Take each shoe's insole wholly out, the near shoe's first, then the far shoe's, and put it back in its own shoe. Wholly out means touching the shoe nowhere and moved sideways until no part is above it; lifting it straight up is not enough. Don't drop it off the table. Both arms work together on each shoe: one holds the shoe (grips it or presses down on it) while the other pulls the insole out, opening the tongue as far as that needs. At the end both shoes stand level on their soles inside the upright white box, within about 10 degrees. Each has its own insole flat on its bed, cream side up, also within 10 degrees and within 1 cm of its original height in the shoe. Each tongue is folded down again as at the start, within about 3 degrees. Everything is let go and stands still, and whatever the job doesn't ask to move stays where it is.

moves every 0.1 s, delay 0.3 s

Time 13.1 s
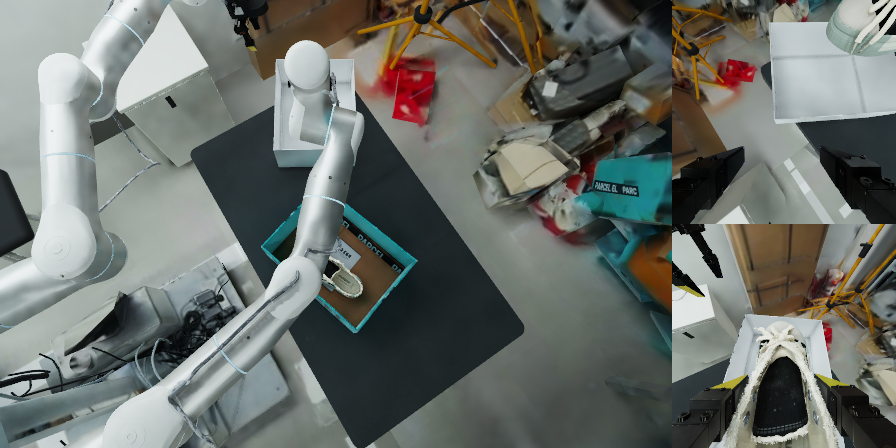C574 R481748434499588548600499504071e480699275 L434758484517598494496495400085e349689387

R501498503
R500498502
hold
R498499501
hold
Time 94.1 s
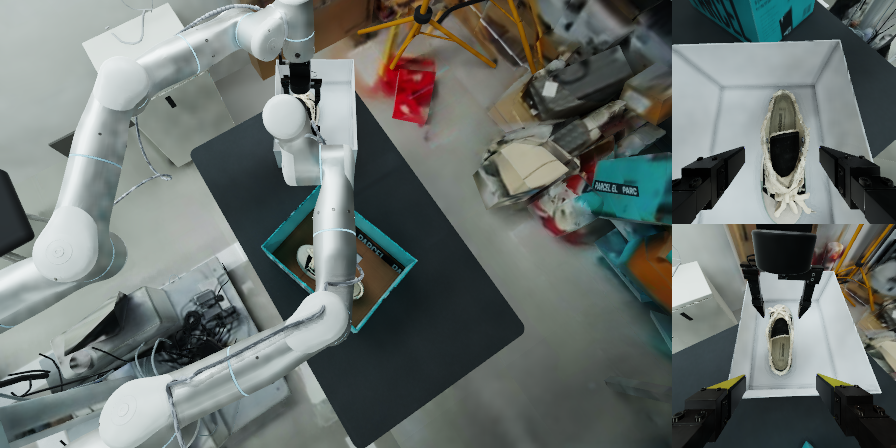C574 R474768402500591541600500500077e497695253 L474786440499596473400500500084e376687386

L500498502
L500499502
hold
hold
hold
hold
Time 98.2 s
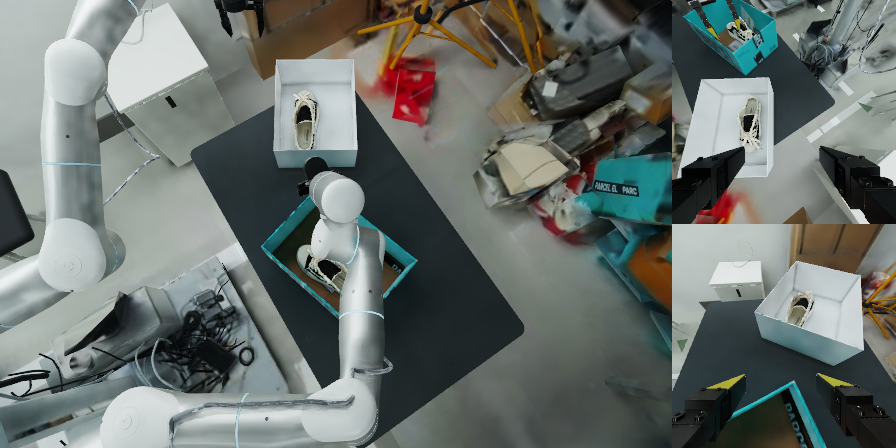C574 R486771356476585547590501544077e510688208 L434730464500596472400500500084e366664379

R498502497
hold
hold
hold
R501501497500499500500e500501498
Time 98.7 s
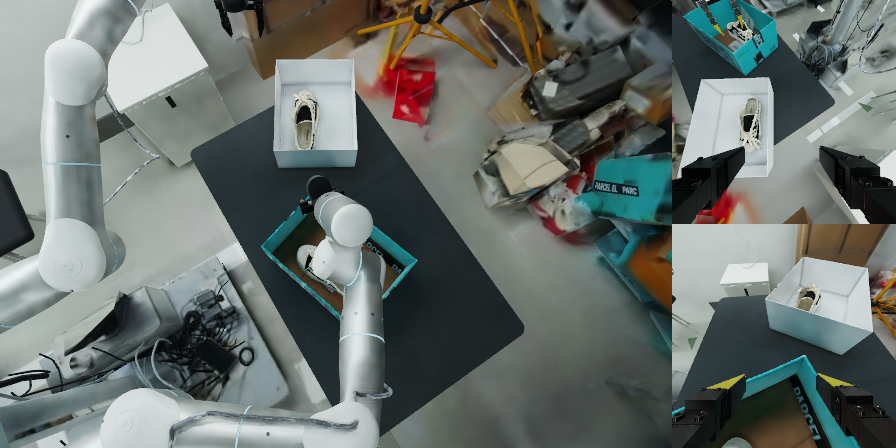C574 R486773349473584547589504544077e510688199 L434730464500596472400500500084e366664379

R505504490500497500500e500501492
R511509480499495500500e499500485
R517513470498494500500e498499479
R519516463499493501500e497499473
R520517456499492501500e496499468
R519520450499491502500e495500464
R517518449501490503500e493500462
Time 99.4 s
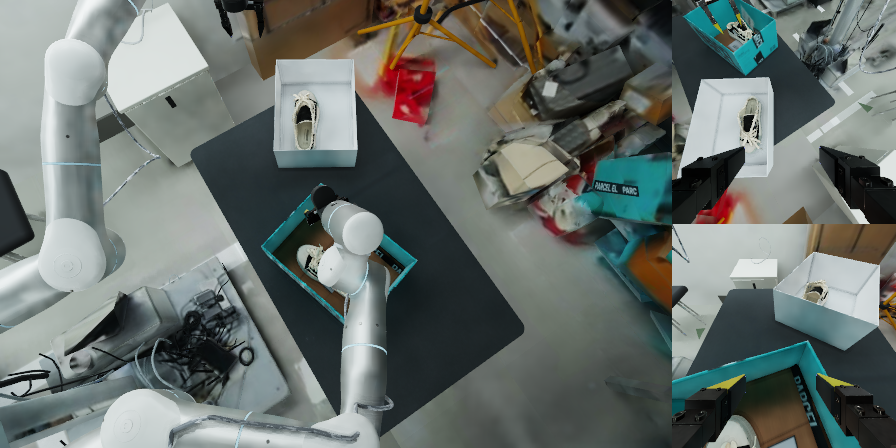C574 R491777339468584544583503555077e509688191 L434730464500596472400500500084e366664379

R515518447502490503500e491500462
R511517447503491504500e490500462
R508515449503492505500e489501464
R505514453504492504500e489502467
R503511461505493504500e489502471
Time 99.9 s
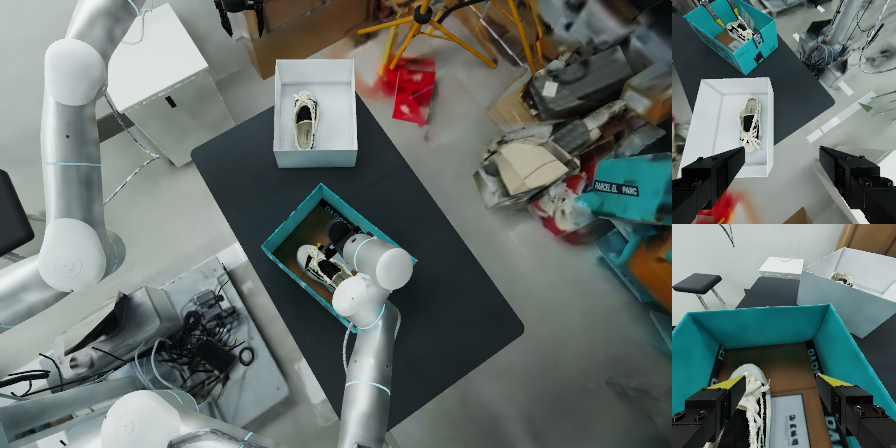C574 R498785314457581539570503572077e506688175 L434730464500596472400500500084e366664379

R500508467504495504500e490502476
R500506476503497503500e492501482
R499503485502499502500e495501489
R499502494e498500495
R499501498
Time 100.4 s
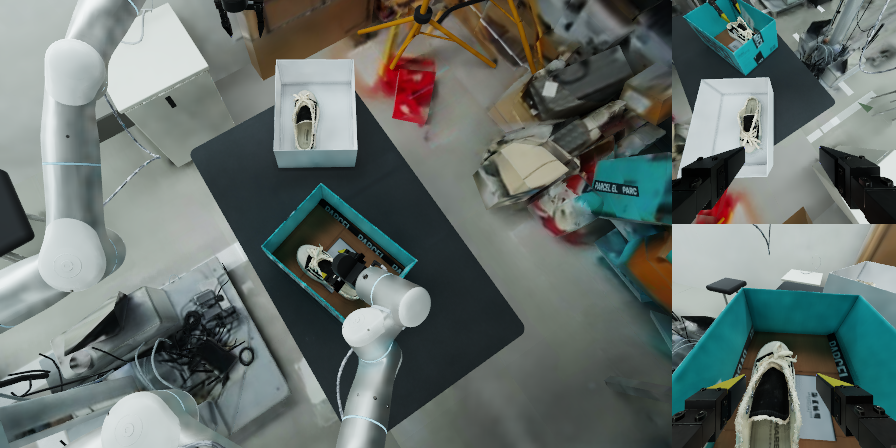C574 R499789296447575539560500580077e501689162 L434730464500596472400500500084e366664379

hold
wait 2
R496504503500500500507
R492508505500500500507
R488511506
R488511505
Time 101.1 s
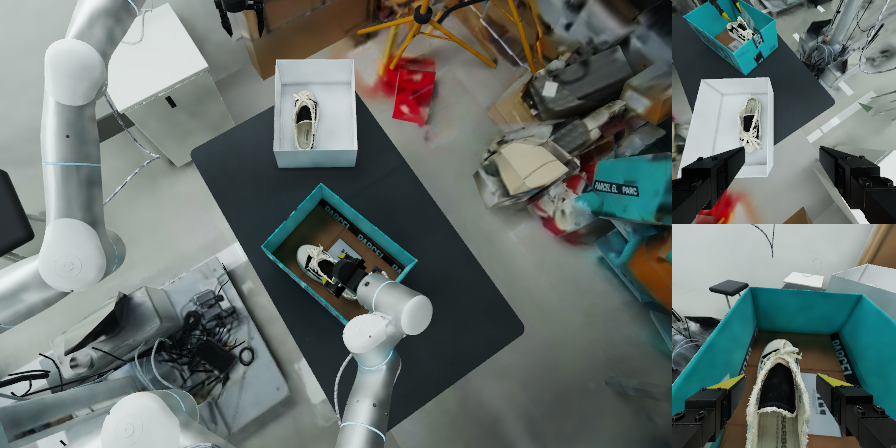C574 R499790295447575540560500580081e500689160 L434730464500596472400500500084e366664379

R492513503
R495515502
R498516501
R499516500
R500515500
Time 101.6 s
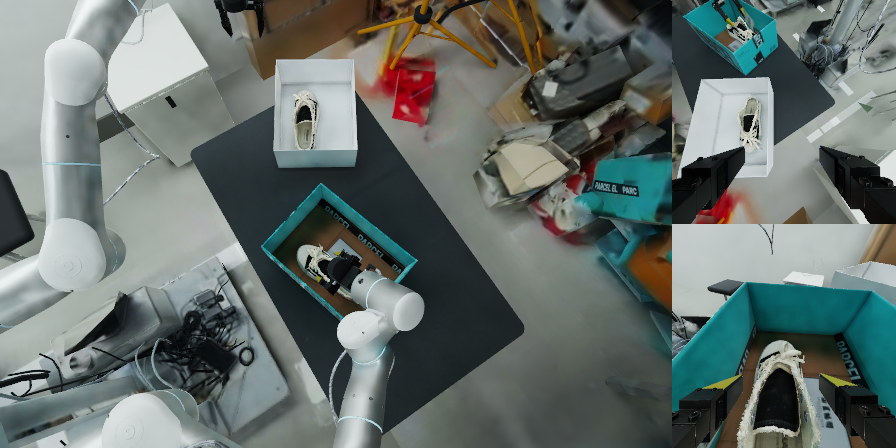C574 R495796297446574540560500580084e502692162 L434730464500596472400500500084e366664379

R500514500
R500511500
R500507500500501500460
R501503500500501500460
R501501500500500500460
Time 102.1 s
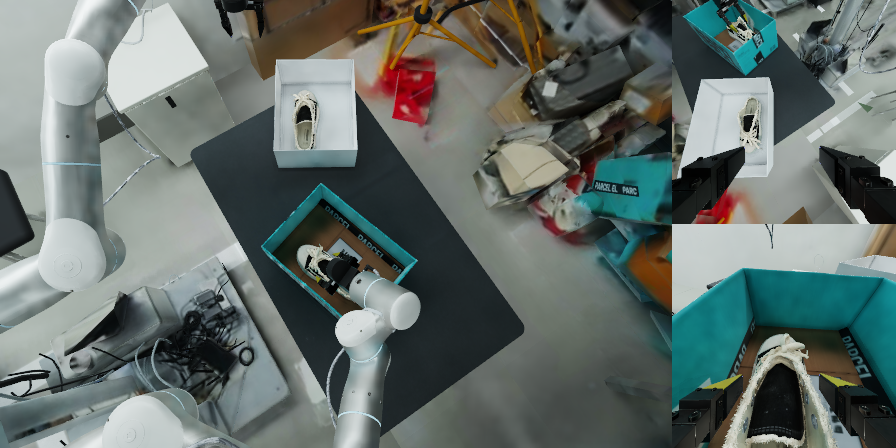C574 R494802297446574540560500580084e503695164 L434730464500596472400500500084e366664379

R501501499500500500460
R501501499499500500460
R501501499499500500460
R500495500
R500489499
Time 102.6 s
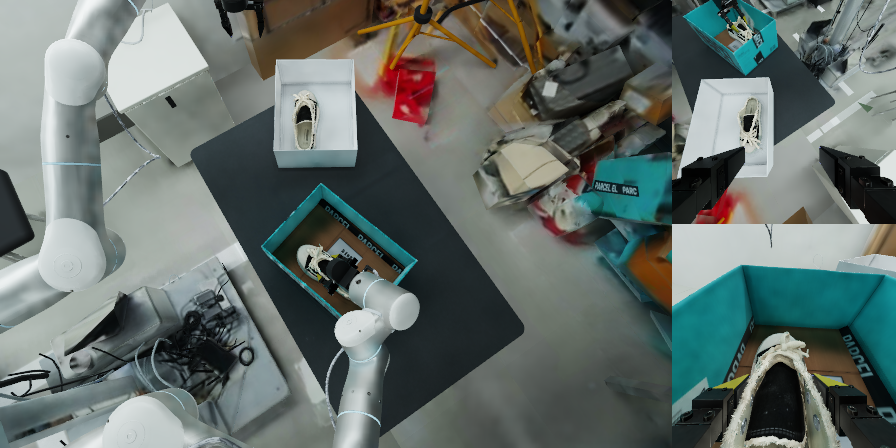C574 R494802298446574541560500580069e503696164 L434730464500596472400500500084e366664379

R500484500
R501481502
R500481503
R500482503
R500488502
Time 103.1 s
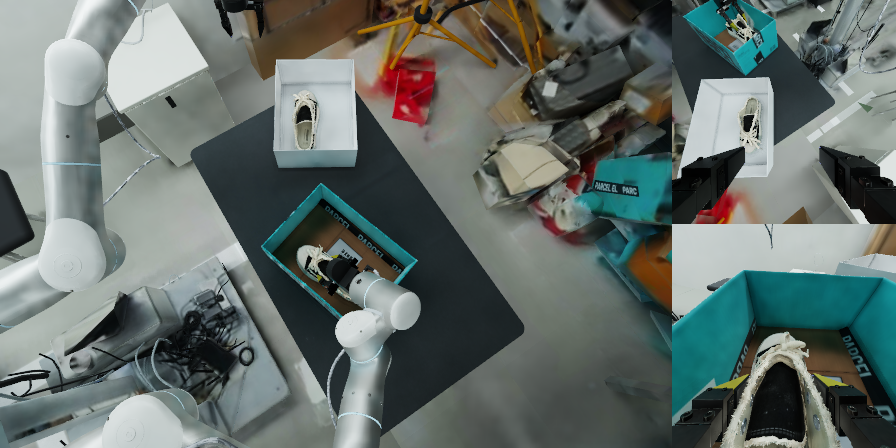C574 R495798297446575539560501580069e503694163 L434730464500596472400500500084e366664379

R500494502
R500497501
R500497501
R500497501
R500497501
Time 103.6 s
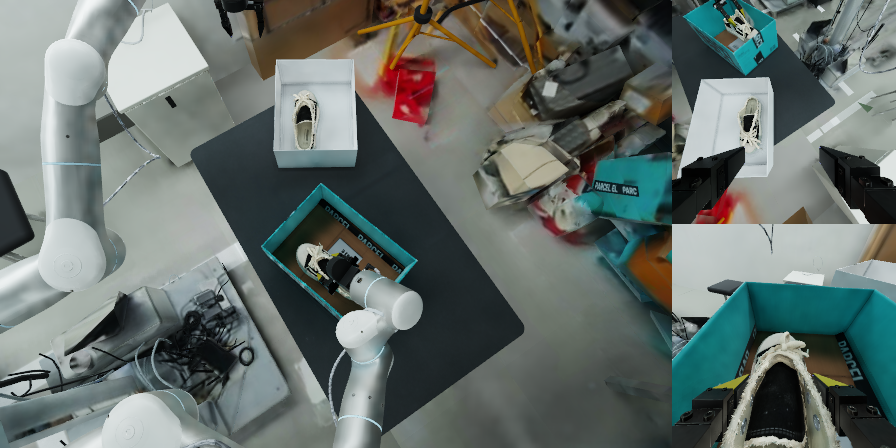C574 R495794297446574540560501580069e502691163 L434730464500596472400500500084e366664379

R500498501
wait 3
R502493506500501500490e500499501
R507472521500504499490e501493506
R513445540501506498490e503486513
R512420557502507497490e504481520
R507404565502508498490e504478524
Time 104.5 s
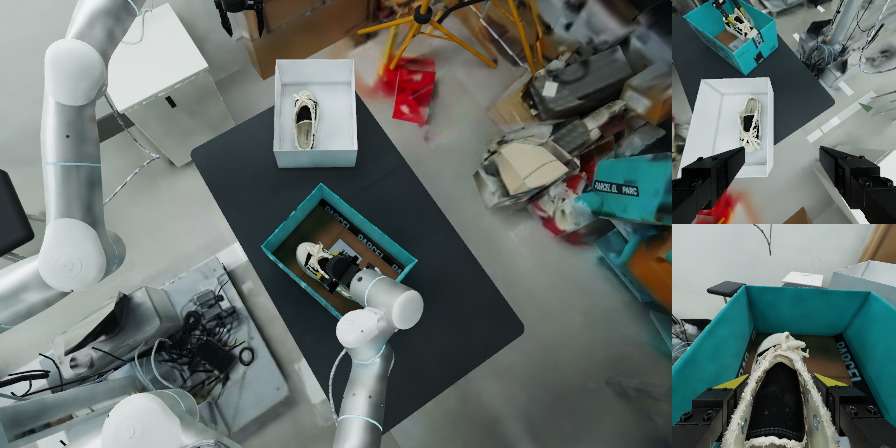C574 R496790300447575541563502577069e502689164 L434730464500596472400500500084e366664379

R501399564503508498490e504477526
R494405557504507498490e503479524
R489421544504505499490e502484520
R490449528503502499490e501490513
R496477513e501496506
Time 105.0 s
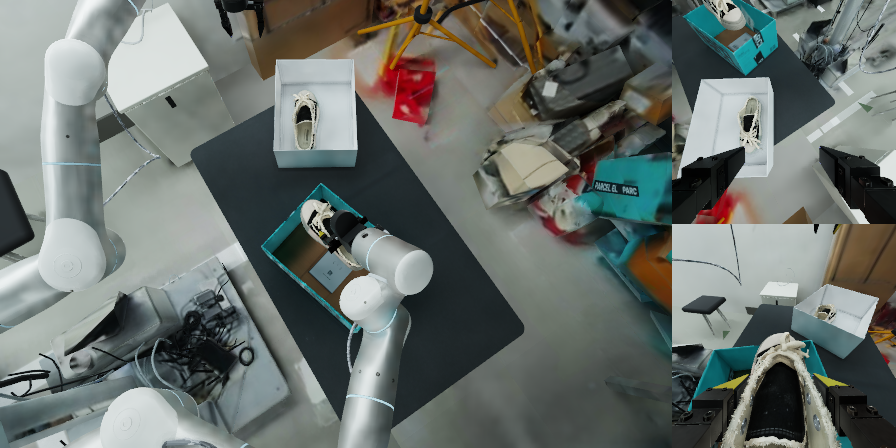C574 R498748327455575549575503566069e503681173 L434730464500596472400500500084e366664379

R501494504
R502500501
hold
hold
R504502504e501501504
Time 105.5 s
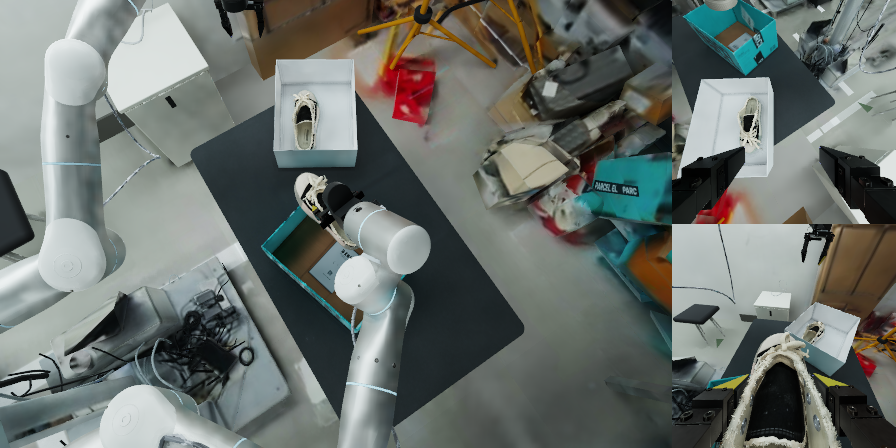C574 R495736333457574551577500564069e504677179 L434730464500596472400500500084e366664379

R509504514499503500490e504503513
R516508529499506499490e508507527
R522512545499507499490e511511541
R526516558498509500490e512516555
R528519570498511500490e510519566
R526521579499512499490e506522574
R521522586499513499490e499524581
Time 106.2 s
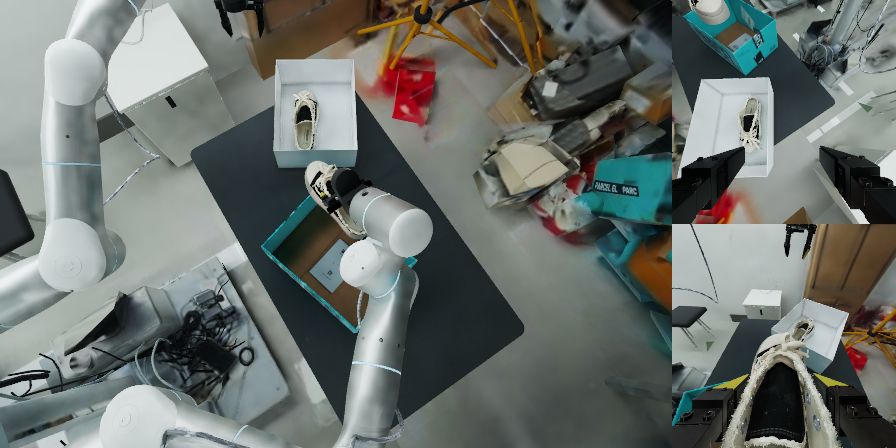C574 R504740349463576554583502555069e507681193 L434730464500596472400500500084e366664379

R514522591499514499490e492525586
R507521593500514499490e483525587
R498520591501514499490e475525586
R491518587501514499490e467524582
R484515581502513499490e461522576
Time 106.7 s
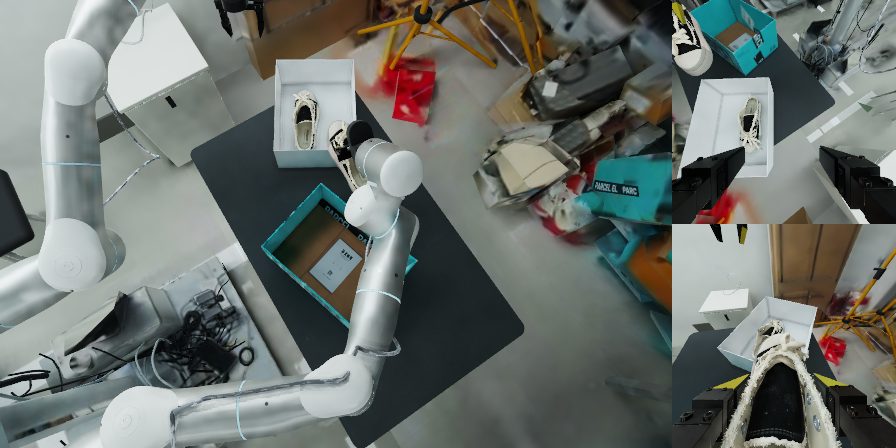C574 R514750391478578559594502533069e505692230 L434730464500596472400500500084e366664379

R479511573502512499490e458520568
R476508563502510499490e457517559
R475503554503509500490e459514549
R479503541503508500490e464511538
R484502529502506499490e472508527
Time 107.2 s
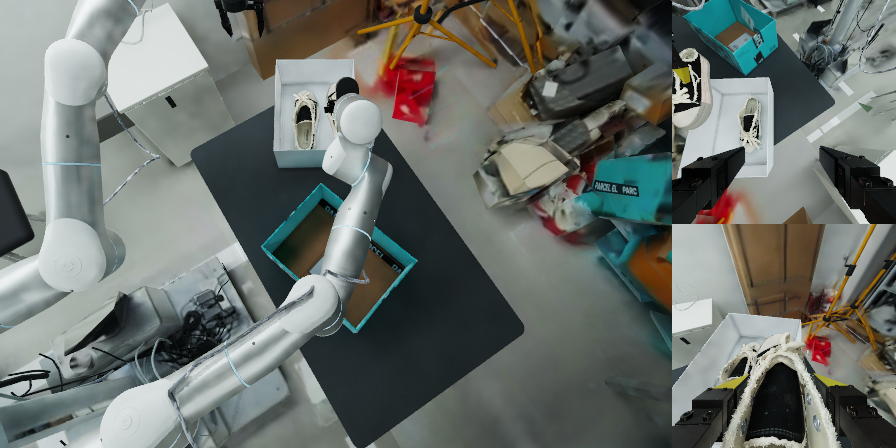C574 R506758428493576564599501510069e490702264 L434730464500596472400500500084e366664379

R491501516501503499490e483505516
R498497507e493502506
R503497502
R503498501
hold
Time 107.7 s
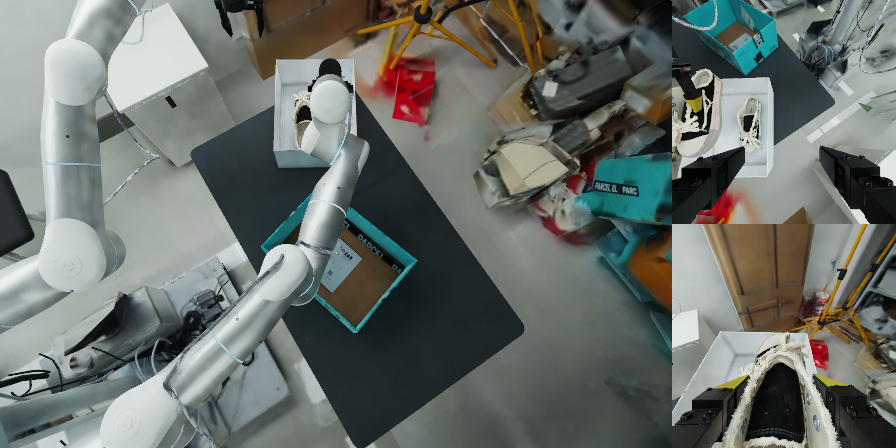C574 R498759441499575567600500502069e478706277 L434730464500596472400500500084e366664379

hold
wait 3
R500505501500500499490
R501511502500500498490
R500516502500500497490
R500516502
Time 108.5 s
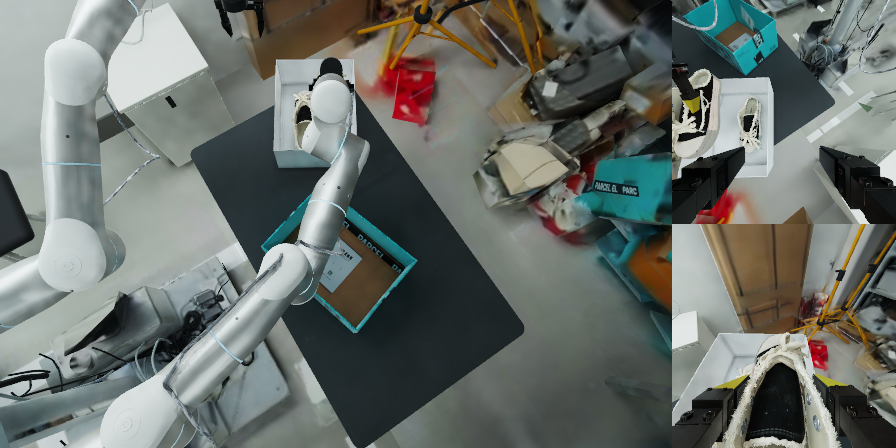C574 R499759441499574567600500501069e477706278 L434730464500596472400500500084e366664379

R500510501499500498490
R501510500
R501512500
R501516499
R500516500
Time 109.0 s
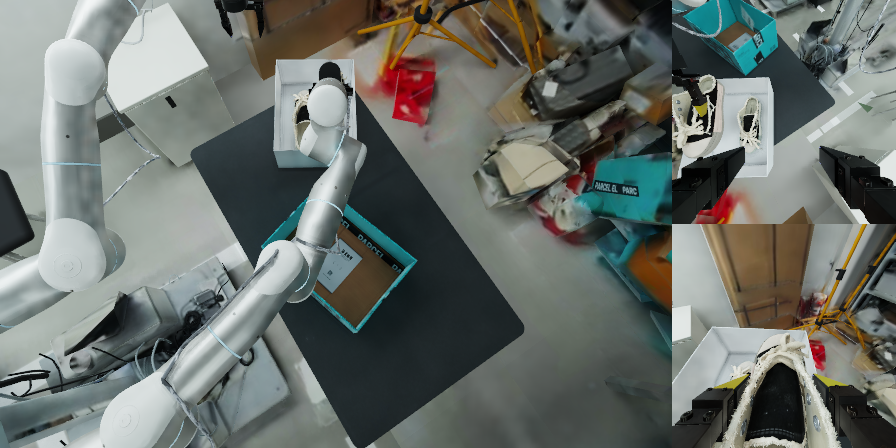C574 R499765442502574567600496501069e475709280 L434730464500596472400500500084e366664379

R500515500
R500515500
R500509500
R500510500
R500512500
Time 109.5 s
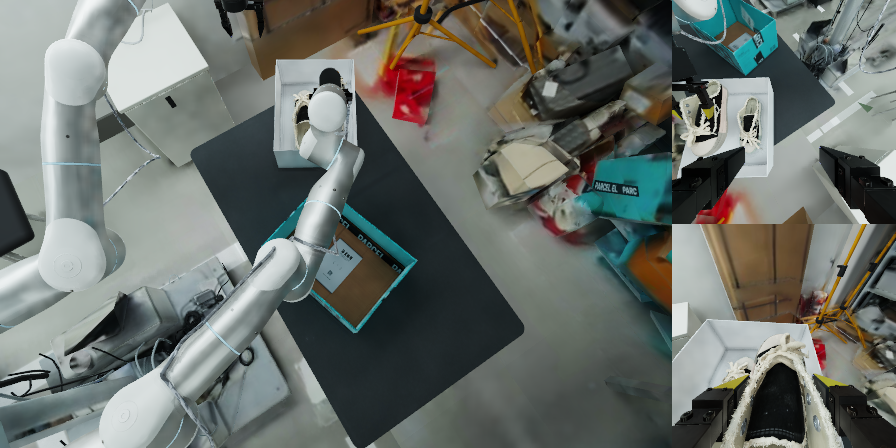C574 R499772442502574567600496502069e473712281 L434730464500596472400500500084e366664379

R500516500
R500515500
R500515500
R501515500
R500510500
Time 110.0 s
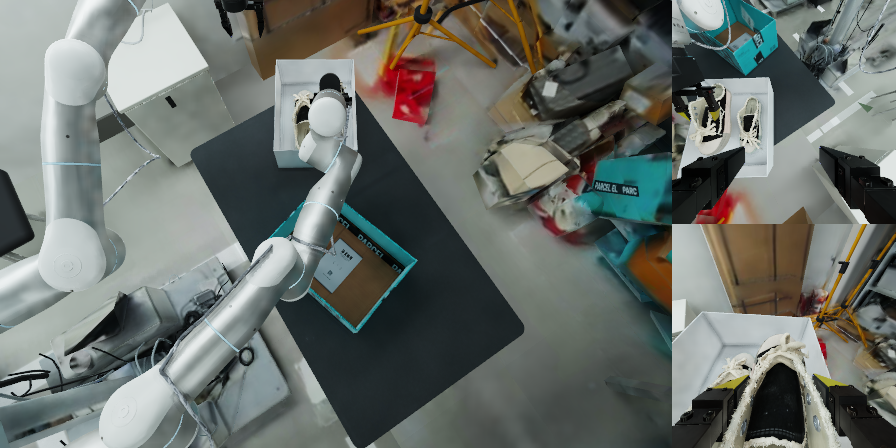C574 R499779442502574567600496502069e471715282 L434730464500596472400500500084e366664379

R500509500
R501511500
R501515500
R500516500
R500515500
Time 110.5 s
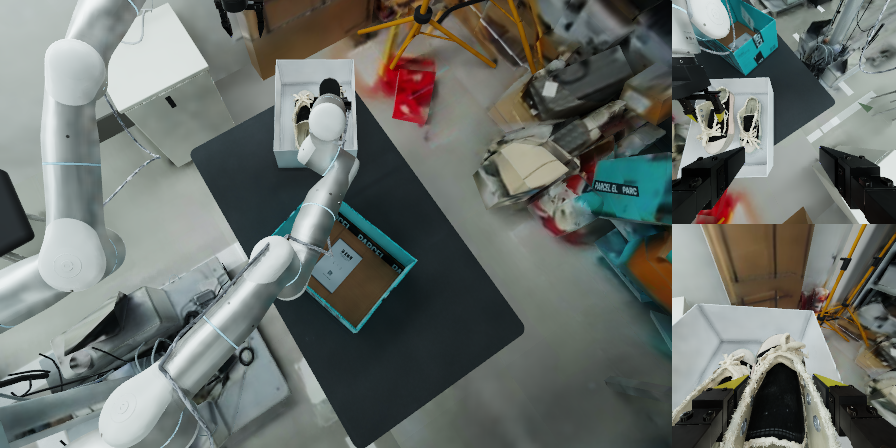C574 R499785442502574567600496502069e469719283 L434730464500596472400500500084e366664379

R501515500
R501509500
R501509500
R502511500
R501515500
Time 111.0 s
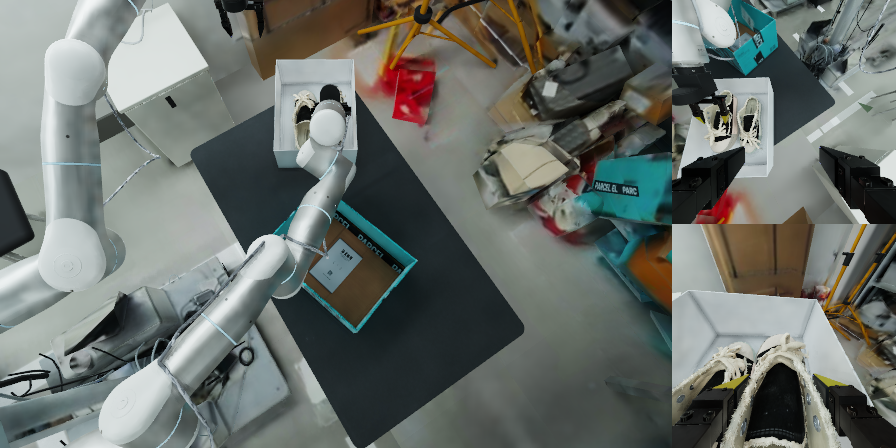C574 R499792442502575566600496502069e465724285 L434730464500596472400500500084e366664379

R499516500
R500515500
R500516500
R499510500
R499509500
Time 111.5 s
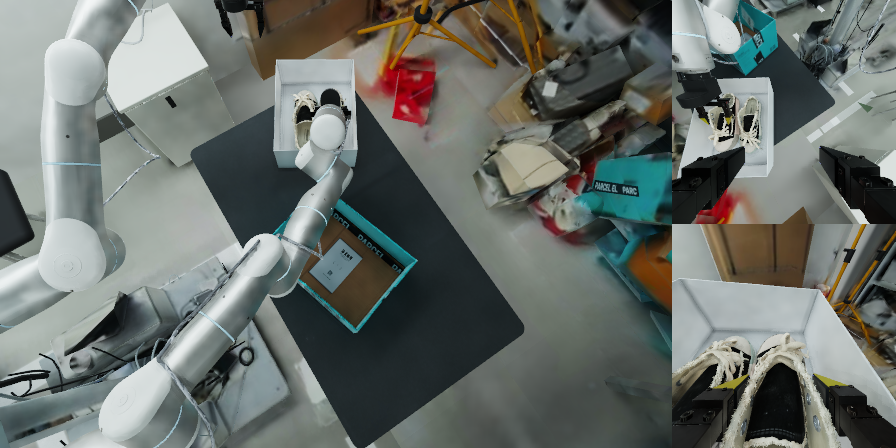C574 R499798442502574567600496502069e461729286 L434730464500596472400500500084e366664379

R498512499
R497510499500500501514
R497505500500500501510
R494507499499499500508
R493508499
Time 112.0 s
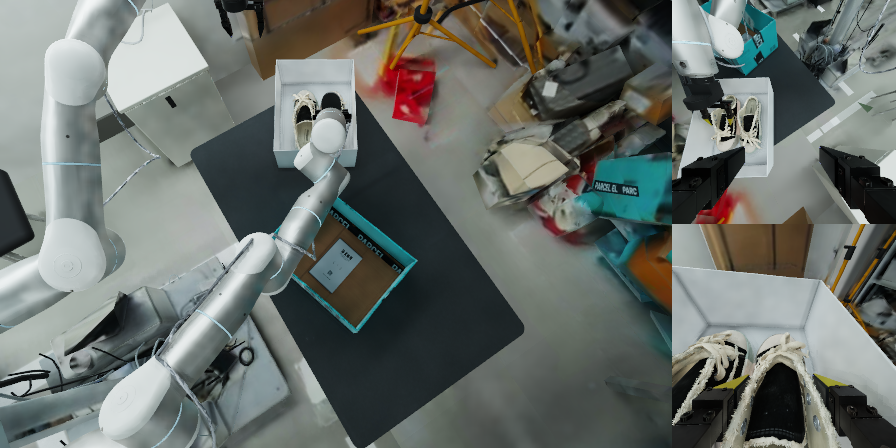C574 R501801442502574568600496501070e456732288 L434730464500596472400500500084e366664379

R492508499
R493508499
R493502498
R493496496
R495491495
R499488494
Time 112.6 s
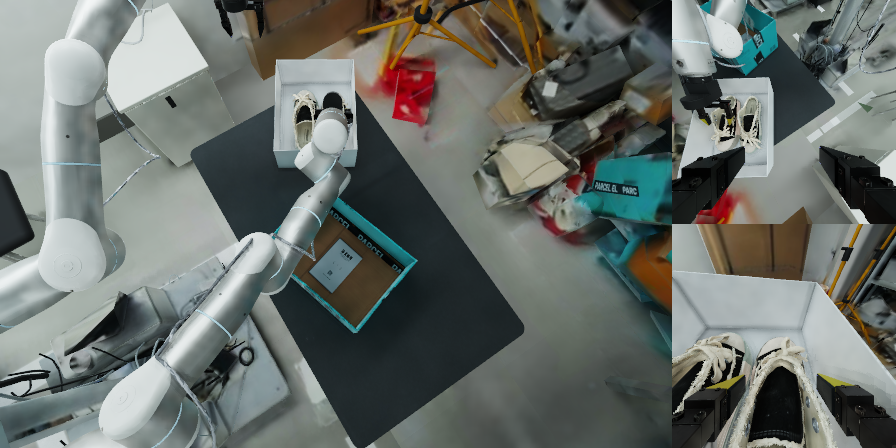C574 R500801442502574568600497500078e458731287 L434730464500596472400500500084e366664379

R498486495
R498487495
R499486495
R500487495
R500493497
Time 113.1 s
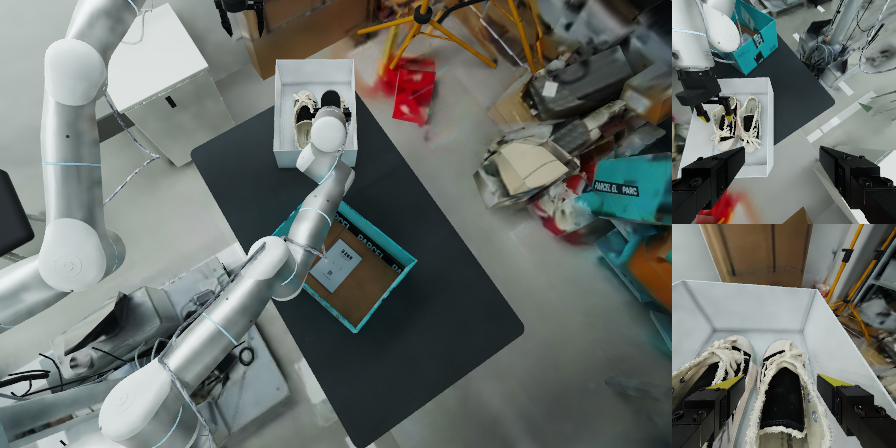C574 R499795440502574567600497501079e467725283 L434730464500596472400500500084e366664379

R500499498
R498502499
hold
hold
hold
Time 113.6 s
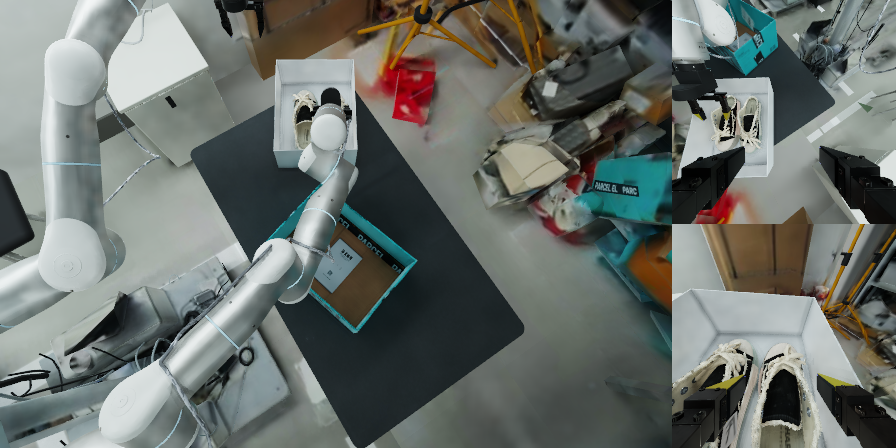C574 R499791439502574567600496501079e471720281 L434730464500596472400500500084e366664379

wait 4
R497494499499500501500e503495499
R489481498496499501500e509483496
R486466493493498501500e517470491
R491457485492499502500e523464485
R502460476491501500500e526466479
R510472473491502498500e524474479
R508483481495502499500e516485485
